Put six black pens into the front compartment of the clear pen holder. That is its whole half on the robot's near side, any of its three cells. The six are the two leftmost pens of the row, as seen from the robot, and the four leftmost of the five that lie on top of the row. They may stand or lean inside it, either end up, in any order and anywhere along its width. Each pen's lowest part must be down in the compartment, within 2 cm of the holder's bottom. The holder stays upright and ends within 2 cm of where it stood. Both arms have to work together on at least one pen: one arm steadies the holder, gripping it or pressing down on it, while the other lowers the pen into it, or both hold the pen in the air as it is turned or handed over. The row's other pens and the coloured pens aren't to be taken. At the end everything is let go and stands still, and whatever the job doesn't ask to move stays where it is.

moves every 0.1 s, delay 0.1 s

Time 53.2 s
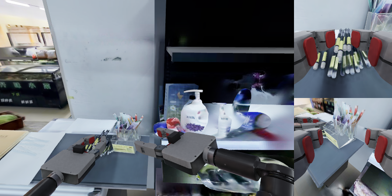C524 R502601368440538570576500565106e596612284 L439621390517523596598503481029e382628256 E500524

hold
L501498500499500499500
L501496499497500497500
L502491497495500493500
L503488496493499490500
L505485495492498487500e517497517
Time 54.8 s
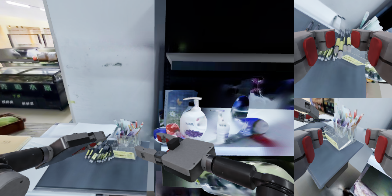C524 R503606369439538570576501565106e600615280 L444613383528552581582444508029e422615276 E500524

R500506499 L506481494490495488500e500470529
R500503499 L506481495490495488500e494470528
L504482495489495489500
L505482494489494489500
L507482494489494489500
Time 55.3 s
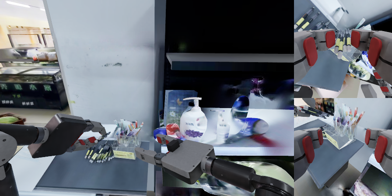C524 R503608369439538570576501565106e600616279 L446605380532562572565431531029e424598290 E500524

L508484496488494490500e493470517
L509486498489493490500e488473516
L508490500489493491500
L511493500488493491500
L513492500488492492500
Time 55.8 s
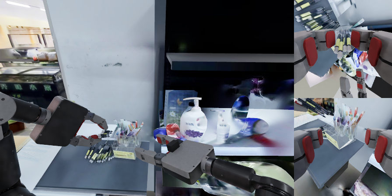C524 R503608369439538570576501565106e600616279 L449600379535570562547430553029e424584297 E500524

L513493500488492492500e490476509
L513493500488492492500e485477509
L510495499488493493500
L506495499493496496500
L506495500494496497500
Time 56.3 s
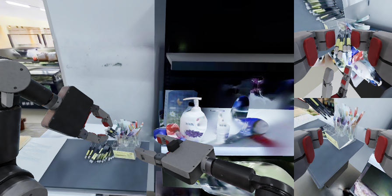C524 R503608369439538570576501565106e600616279 L456597379538578549524440576029e422570301 E500524

L509495500492494495500e487482505
L508495499493495496500e484484506
L504496499493496498500
L506496499493495497500
L506496500493495497500
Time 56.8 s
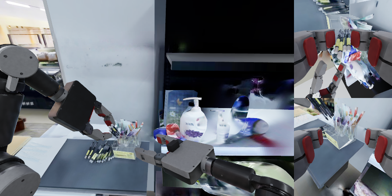C524 R503608369439538570576501565106e600616279 L460596379539582542513450585029e418563302 E500524

L502498500494496498500e488482502
L503495499495497498500
L505496499495497499500
R500502500 L505496498495497499500
R500504500 L505496498496498498500
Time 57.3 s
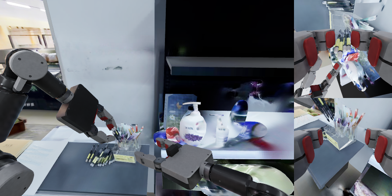C524 R503613370439538570576501565106e602618276 L463602381540584536501460592029e412560305 E500524

R500506500 L502497499496498499500
R500505499 L503496498496498499500
R500505500 L503498499497499500500
R501504500 L503496499498499500500
R500504500 L503497499498499499500
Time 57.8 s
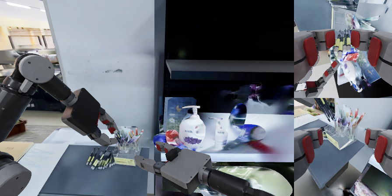C524 R504620372439538570575501566106e605621275 L465607383540585533496466594029e412561307 E500524

R500504500 L502498499497499499500
R500503500 L503497498497499500500
R499503500 L503497498497499500500e500486500
R500502499 L503495498497498499500
R500503500 L503498499497498499500
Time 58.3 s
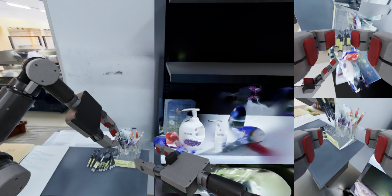C524 R502624367439538570576501565106e604624268 L465611378541586530492470595029e409561303 E500524

R500503500 L502497499
R500504500 L503497499498499500500
R500504500 L503497498496499500500
R501502499 L503496498497499499500
R500502499e500497497 L502497498e499495500
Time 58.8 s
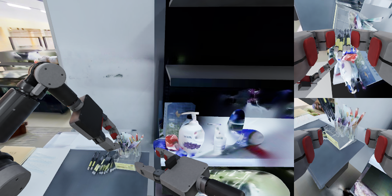C524 R498631368439538570575501566106e601627266 L461617380540587528487475596029e405562303 E500524

R499504500 L502498498
R500505500 L501498499
R500504500 L501498499
L501499498
hold
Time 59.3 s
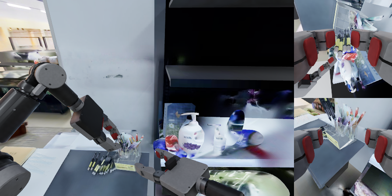C524 R498632368439538569575501566106e601627265 L461617379541587528487475596029e405562303 E500524

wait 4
L501503501
L501508502
L500510502
L500513502
L501511502
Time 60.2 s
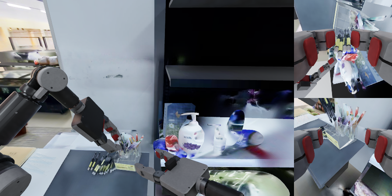C524 R498633368439538570575501566106e601627265 L462621380541587528487476596029e405565303 E500524

L500510501
L500512501
L500514501
L500513501
L500513502
